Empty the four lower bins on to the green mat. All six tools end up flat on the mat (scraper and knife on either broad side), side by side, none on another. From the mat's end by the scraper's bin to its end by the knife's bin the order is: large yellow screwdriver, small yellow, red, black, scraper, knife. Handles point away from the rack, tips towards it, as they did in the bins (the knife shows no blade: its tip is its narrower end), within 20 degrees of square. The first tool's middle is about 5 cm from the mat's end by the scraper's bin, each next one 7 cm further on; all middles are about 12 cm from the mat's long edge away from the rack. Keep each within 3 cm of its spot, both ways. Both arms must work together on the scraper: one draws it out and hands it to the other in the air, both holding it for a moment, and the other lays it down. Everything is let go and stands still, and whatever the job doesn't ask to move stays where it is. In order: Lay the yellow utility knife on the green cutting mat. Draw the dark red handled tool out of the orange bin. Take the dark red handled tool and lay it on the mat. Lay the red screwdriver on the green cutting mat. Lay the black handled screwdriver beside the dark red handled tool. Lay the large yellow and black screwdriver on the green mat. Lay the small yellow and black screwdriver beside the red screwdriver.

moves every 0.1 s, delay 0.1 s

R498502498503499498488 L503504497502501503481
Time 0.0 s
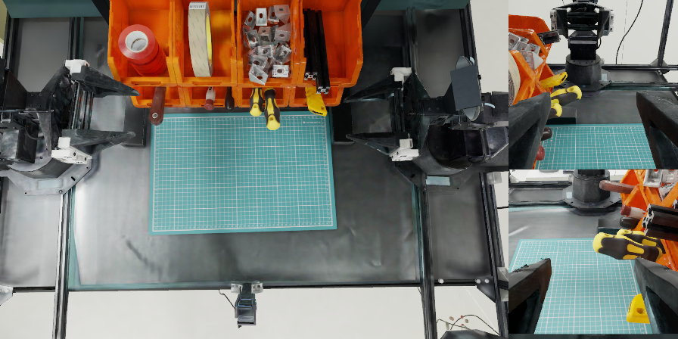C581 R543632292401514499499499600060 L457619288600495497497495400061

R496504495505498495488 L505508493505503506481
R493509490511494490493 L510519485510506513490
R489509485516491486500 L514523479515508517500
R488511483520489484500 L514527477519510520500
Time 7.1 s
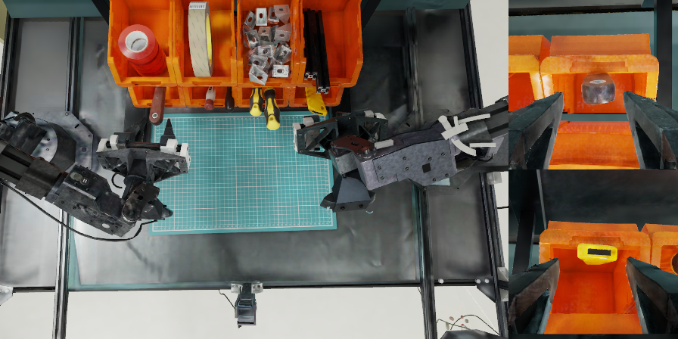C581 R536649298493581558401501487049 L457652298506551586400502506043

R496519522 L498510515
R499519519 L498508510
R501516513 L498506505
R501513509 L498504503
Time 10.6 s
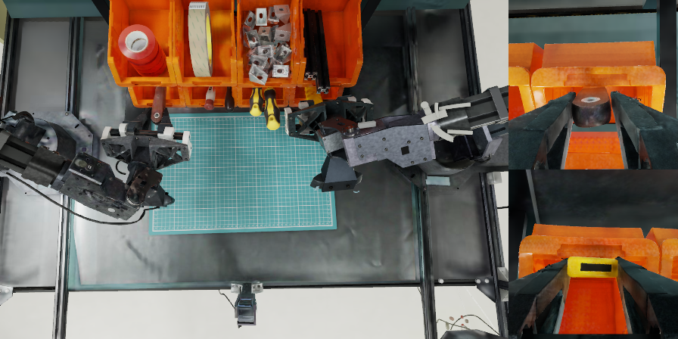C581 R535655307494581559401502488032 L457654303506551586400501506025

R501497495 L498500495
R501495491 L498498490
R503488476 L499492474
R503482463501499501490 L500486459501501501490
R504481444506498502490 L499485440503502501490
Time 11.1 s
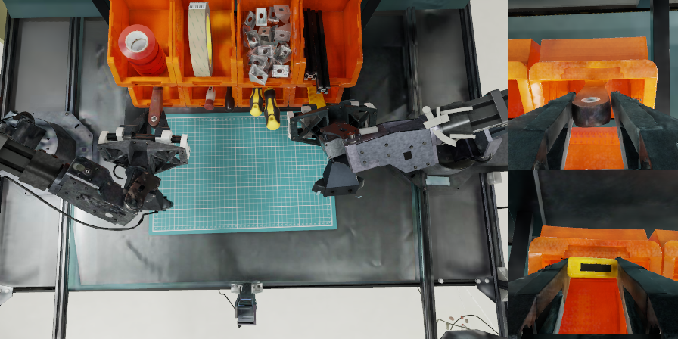C581 R536654303496580559401503489032 L456652299504551586400501504025

R506481433511498502490 L498486428505501501490
R507490428513498502490 L497490420506501500490
R508499429514499503490 L496493418506501500490
R505523447510501502490 L511504433505505500490
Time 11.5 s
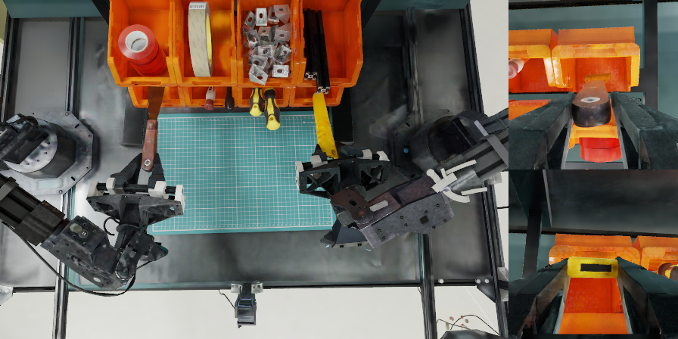C581 R539650281494572569401503488032 L455647275505546589400500505025

R503543461505502502490 L526513447504508501490
R500558475502505501490 L547523468502513500490
R501566480500505500490 L560528480501516500490
R502568483500504499490 L558528488500516499490
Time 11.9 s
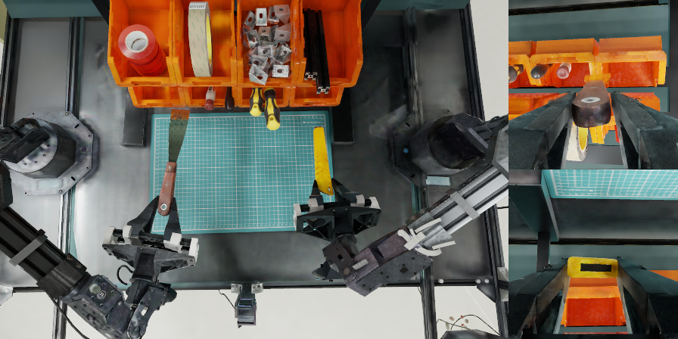C581 R539666267496566575400502493032 L465652258515542589402499517025

R503567484500504499490 L552524493500513499490
R503553488 L537516495500509499490
R502539492 L525510495500507499490
R500523494 L513504496500504499490
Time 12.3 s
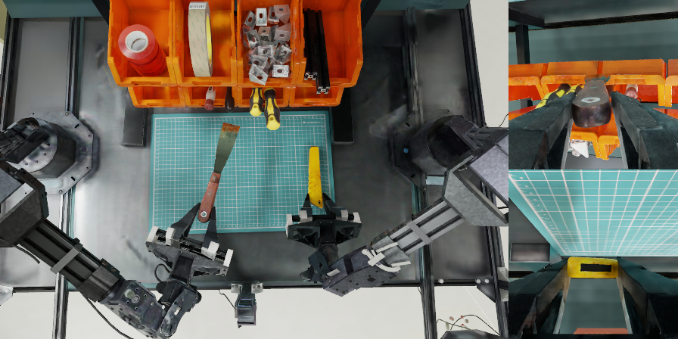C581 R540688263501566575400503498032 L481660255528542586405500531025

R500515497 L507501497
R500508497 L503500498
R500505498 L502499499
R501502499 L502500499
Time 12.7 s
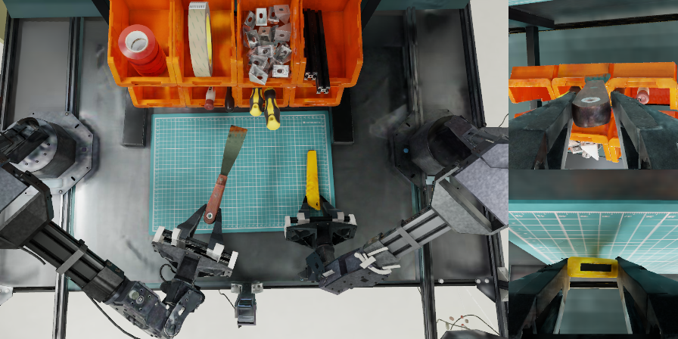C581 R540694262501566575400503498032 L483661255530542586406500533025

L502500500
hold
L502499499
L502499499
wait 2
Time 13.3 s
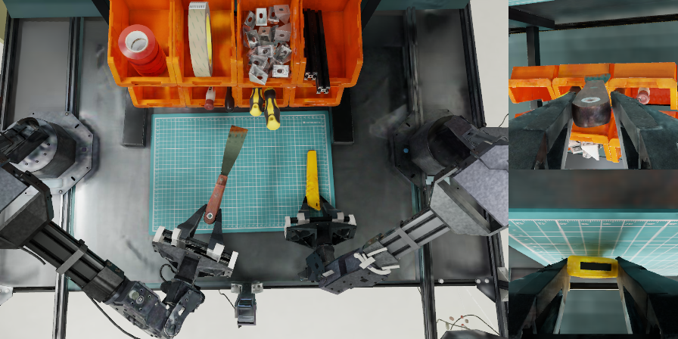C581 R540695262500566575400503498032 L483661255530542586406500533025

hold
L502499499
hold
hold
hold
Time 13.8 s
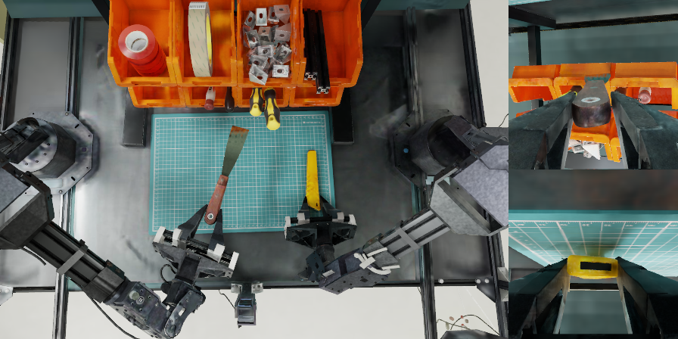C581 R540695262500566575400503498032 L484661254531542585406500534025

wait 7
R499500499500501500514
R500500500500501500515
R500500500500501500512
hold
hold
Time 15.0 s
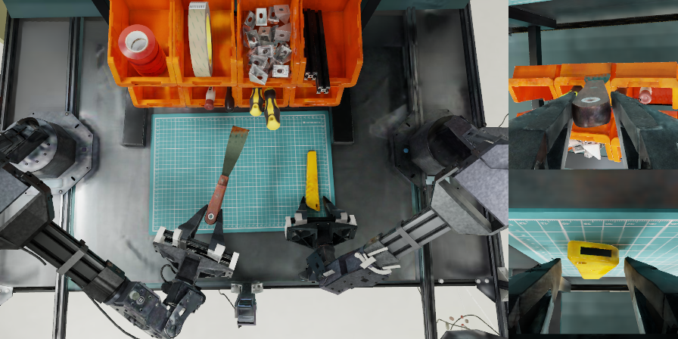C581 R540695262501566575400503499046 L484661254531542585406500534025

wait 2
R499493500498500500500
R498487500496500500500
R494470501489501501500
R491459505485502500500
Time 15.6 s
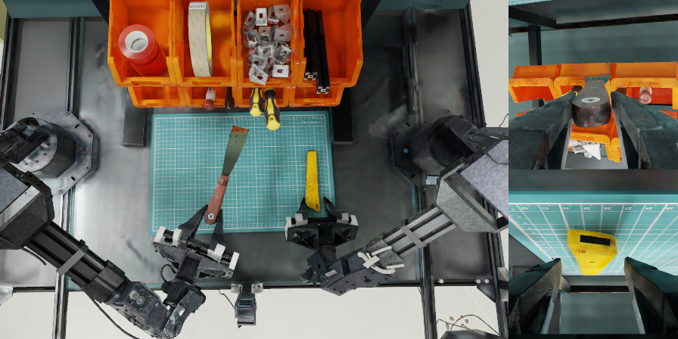C581 R540692261500569572400502498046 L484661254531542585406500534025

R477450509477506501500
R465448510472509502500
R454445509468512504500
R451444508467512504500
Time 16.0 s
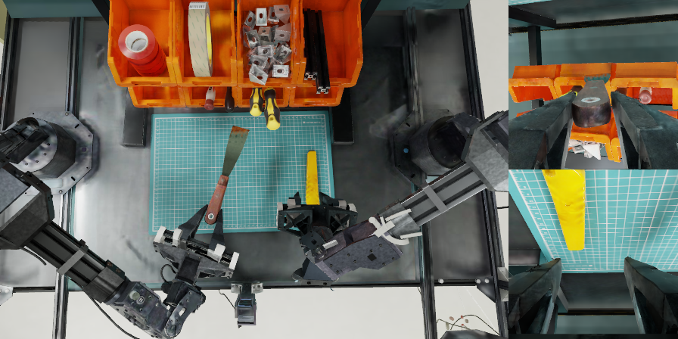C581 R530673264504589546400502506046 L484661254531542585406500534025

R448447506469512504500
R446452505470512505500
R438463503474511505500
R431477503477511504500
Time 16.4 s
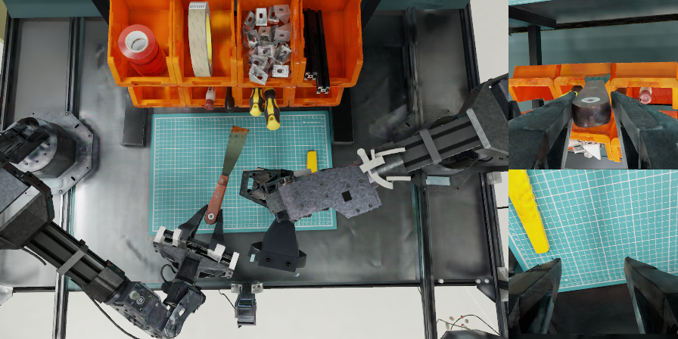C581 R514657266503599515402500518046 L484661254531542585406500534025

R429489502482511503500
R429497501484510503500
R451512499489506502500
R474524497494503502500
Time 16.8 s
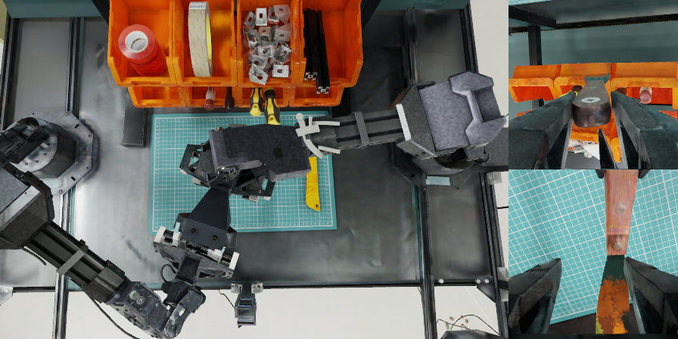C581 R489653267500600493405502531046 L484661254531542585406500534025

R488527496497501502500
R494528494
R497522495
R498516495
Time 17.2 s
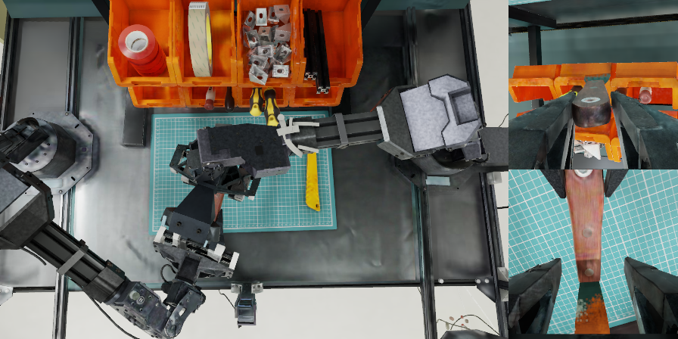C581 R487660267498600491405501532046 L484661254531542585406500534025

R498509495
R498505495
R499504495
R499504495
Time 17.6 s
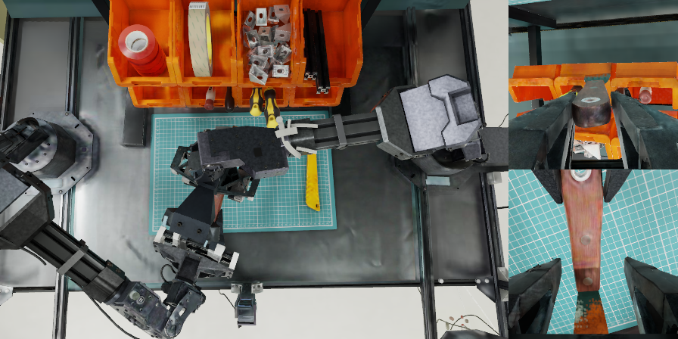C581 R487662267498600491405501532046 L484661254531542585406500534025

R499504495
R499504496
R499504496
R499504496
R499504496
R499504495
R499504497
R499504499
R499504499
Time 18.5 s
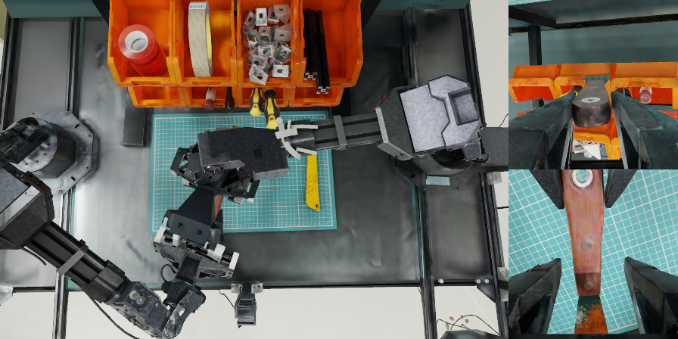C581 R486662266498599490405501532046 L484661254531542585406500534025

R499503499
R499502499
R499502499
hold
